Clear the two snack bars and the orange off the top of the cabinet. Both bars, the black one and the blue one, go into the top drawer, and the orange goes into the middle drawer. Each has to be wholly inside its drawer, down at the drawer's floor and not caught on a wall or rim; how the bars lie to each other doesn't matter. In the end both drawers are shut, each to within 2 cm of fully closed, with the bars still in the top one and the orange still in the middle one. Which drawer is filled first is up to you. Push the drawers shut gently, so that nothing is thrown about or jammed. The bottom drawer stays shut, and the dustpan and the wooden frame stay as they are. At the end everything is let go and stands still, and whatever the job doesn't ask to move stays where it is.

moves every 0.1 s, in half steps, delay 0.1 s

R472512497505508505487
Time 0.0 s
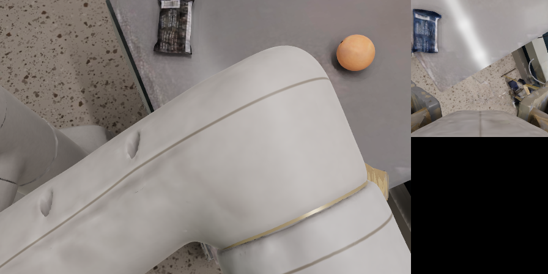C573 R522612268524594523403523508161e416577243

R445524492510518510487
R433526486510522512492
R435526488510520512487
R435526488512520510487
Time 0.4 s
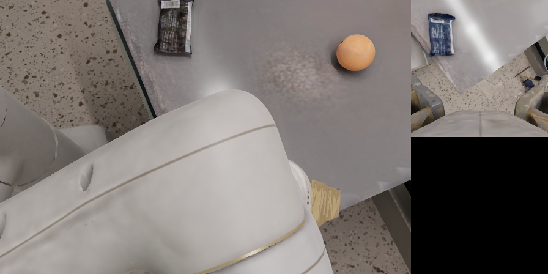C573 R512617267519594527403514521146e406576244

R433524488512520510493
R433526488510522512487
R435526488510522512487
R435526488510520510493
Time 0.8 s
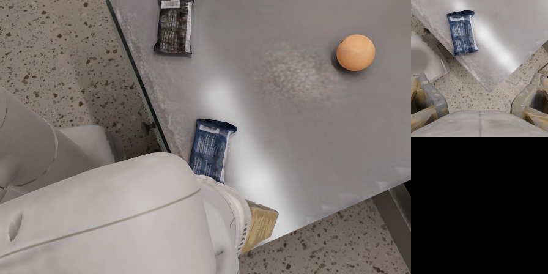C573 R498623265516593532407503536128e394575246

R435528488512520510487
R435532490512522512487
R441530491510522512493
R444536494510522512487
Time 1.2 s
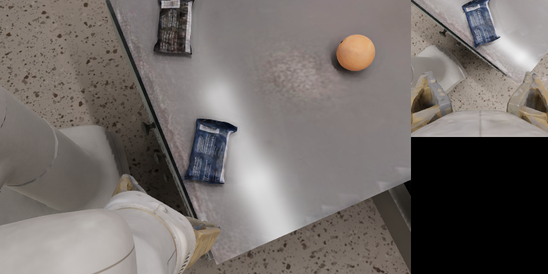C573 R485630263513591539413492549113e383574249

R448546497512522512487
R458540496510520510493
R465546500511516508495
R469558504511514506500
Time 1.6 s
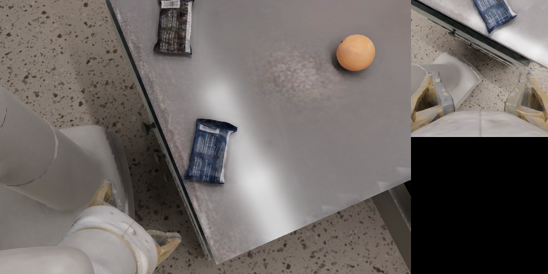C573 R476639262512589544422480560100e376574253

R469566504509514506500
R479542502506508503500
R487544506507508505500
R490560510509512506500
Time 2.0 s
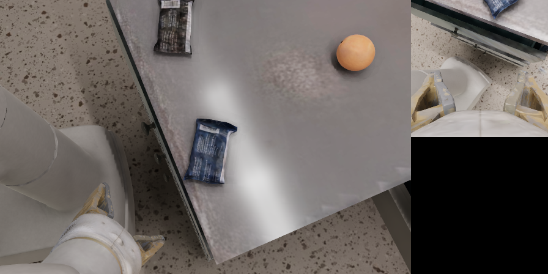C573 R471650263513586549428474565097e373574255

R488572512509512506500
R490546508506508503500
R493548507507508505493
R494562511509510506493
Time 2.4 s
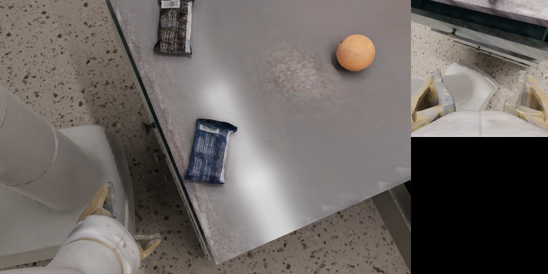C573 R470661265514584553434468568095e374574255

R490574512509512506500
R493548507506508503500
R493548507507508505500
R494562511509510506500
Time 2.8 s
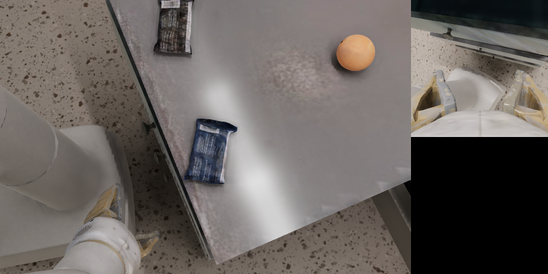C573 R469673267516581556440463571090e377574253

R490574512511512508500
R492550509507508505500
R492550509507508505492
R494562511508510503492
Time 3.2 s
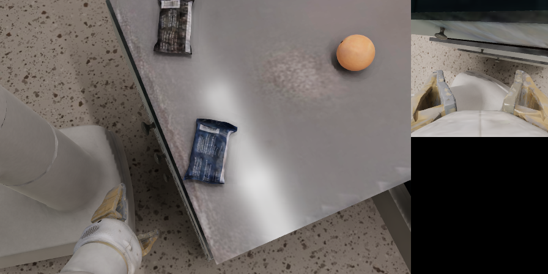C573 R468684269517578560446457572089e382575249

R490574512509510506500
R492550509507508505500
R492550511507508505500
R492562513509510506500
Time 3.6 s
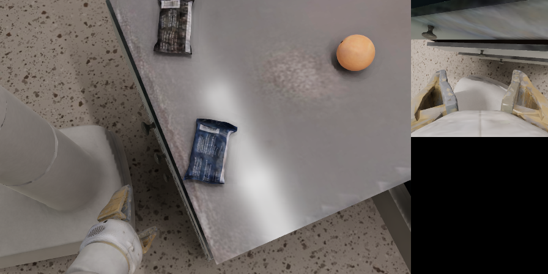C573 R467696271520576562452452574083e388578244

R487572514511512508500
R492550509507508505500
R492550513507508505493
R494562519509512504493
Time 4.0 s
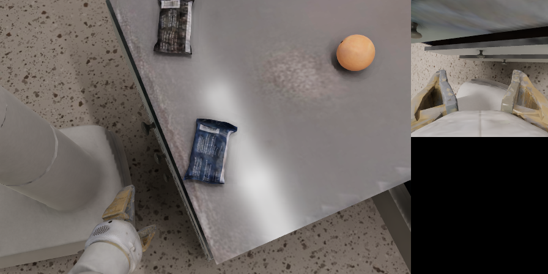C573 R466708274522573565459447574082e395582236

R490572523513512506500
R491548517509508506500e535530462
R492546523505506505500e537530466
R495558528504504503500
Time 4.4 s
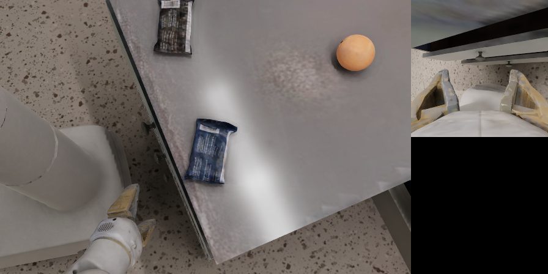C573 R465718277524570567465441573077e401588228

R492566535508504503500
R491544525505504505500
R492542531
R497552540
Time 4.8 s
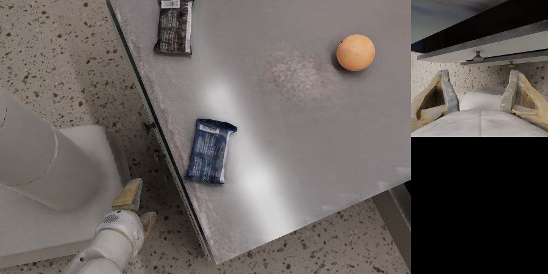C573 R465730283526569568469439573077e409598219

R493558550
R494538533
R496536536
R498548544
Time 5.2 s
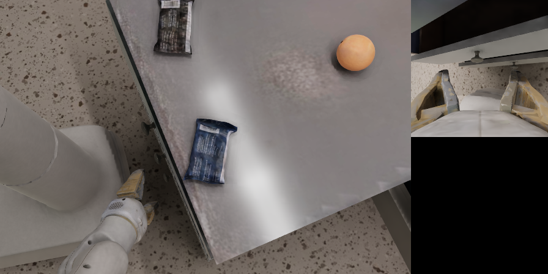C573 R465739290526569568469439573077e417608212

R494554556
R493536539
R497536540
R502546545
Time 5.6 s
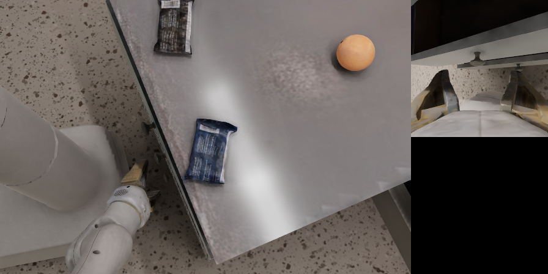C573 R465748298526569568469439573077e425621206

R500548555
R501534541
R504526533
R509526530
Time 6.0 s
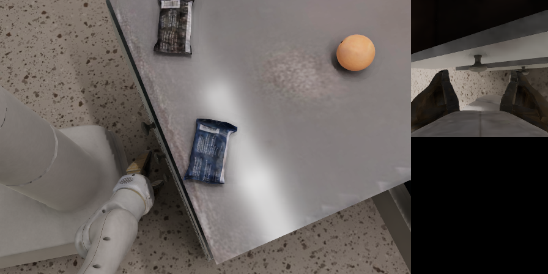C573 R465756305525569568469439573077e433634202

R509524530
R506518523
R505514519
R505512515
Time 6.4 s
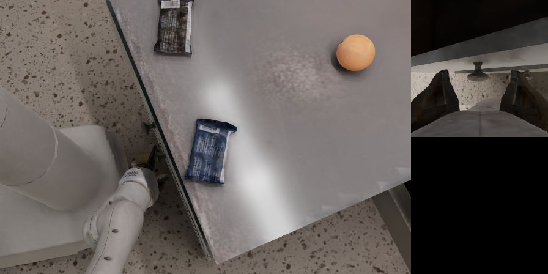C573 R467761311525569568469439573077e440643202

R504510513
R503508509
R503506509
R504506509
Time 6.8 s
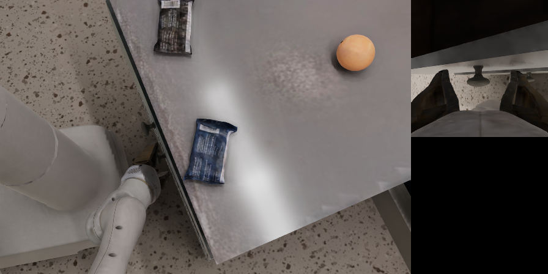C573 R468763313525569568469439573077e443647202

R504506509
R503506509
R501504504
R502502502500500498460
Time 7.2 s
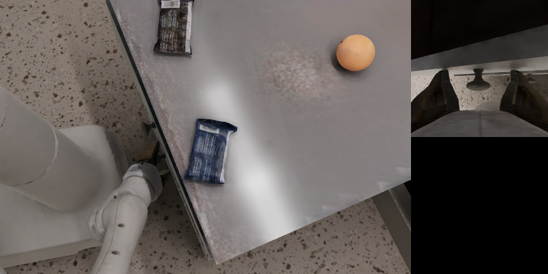C573 R469764314525569568469439573077e445649202

R502500502500500498460
R500500500500500500460
R502500500500500500460
R502500498500500500468
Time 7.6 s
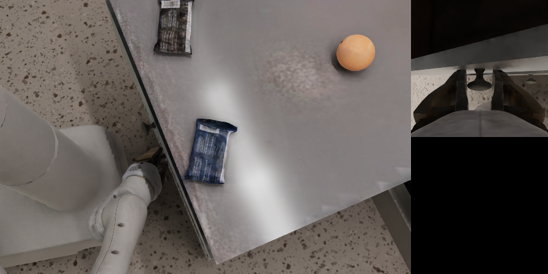C573 R468764315525568569469439573032e445650201

R502500498500500500469
R502500498500500500469
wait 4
R474500487
R447500476500498502490
R438500472
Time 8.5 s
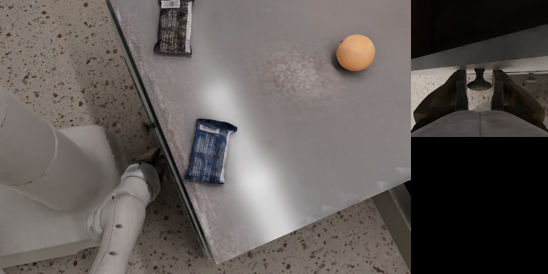C573 R466764314525568569469438572032e442649201

R438500472497498504490
R434500470
R436500470497498504490
R438500472497498504490e458476494
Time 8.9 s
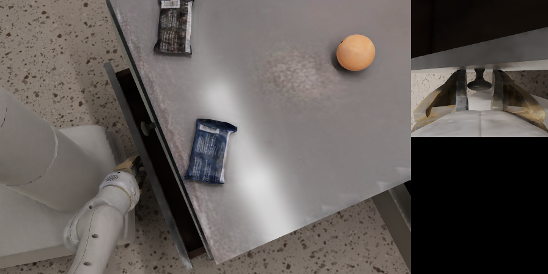C573 R454764309523569569469438572032e434647198

R440500473497498504490
R442500473
R464500483
R474500487500498502490
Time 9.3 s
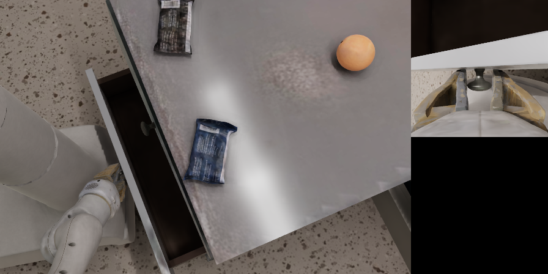C573 R442764303520570568469438573032e425642197

R472500487
R468500484
R474500487
R480500488
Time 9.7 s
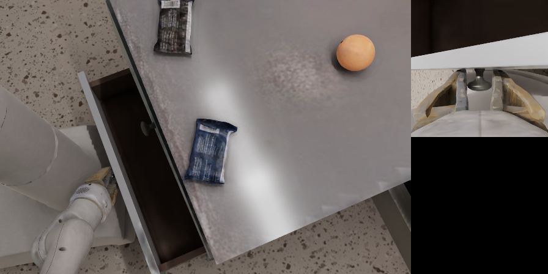C573 R437764301518570569469438572032e421641196

R483500491498498502490
R487500492e495490503
R489500494
R489500494
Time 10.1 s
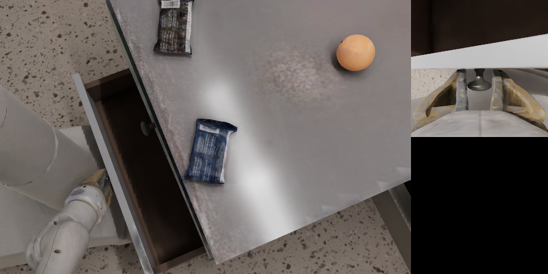C573 R434764300517571568469438572032e419640196

R489500492
R489500492
R491500494
R497500495
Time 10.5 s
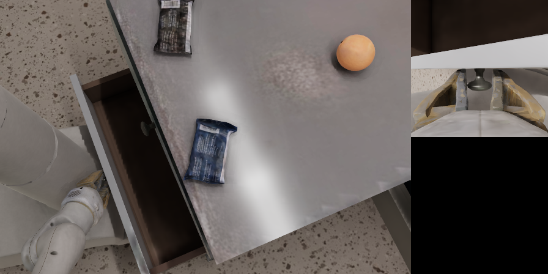C573 R432764299517571568469438572032e417639196

hold
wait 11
R499498496498500500529
R497498495498500500529
R502456478500500500523
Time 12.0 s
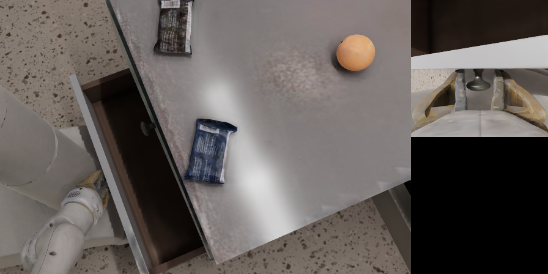C573 R432764299518572568469439573045e415636197

R505414462502500502505
R516400448
R520400447
R539408452486498497500
